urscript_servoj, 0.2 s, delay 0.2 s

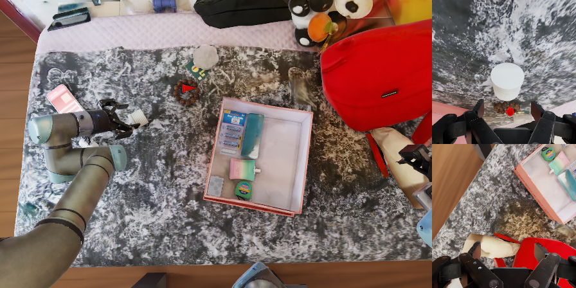R joints 42 -100 93 -92 -91 5, 396 -500 397, 9 -11 -99, 79 61 0, 88. L joints 93 -56 108 -166 -130 55, 655 247 84, 35 -61 -71, 87 50 0, 78. Camera 328 -37 1097, 21 0 -98, -2 -100 0
servoj([0.7271, -1.7513, 1.6301, -1.6009, -1.5890, 0.0847]) # right
rq_move(0) # right
servoj([1.6222, -0.9851, 1.8768, -2.8904, -2.2626, 0.9684]) # left
rq_move(27) # left

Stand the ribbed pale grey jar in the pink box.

rq_move(1) # right
servoj([1.6259, -0.9612, 1.8759, -2.9050, -2.2659, 0.9718]) # left
rq_move(28) # left
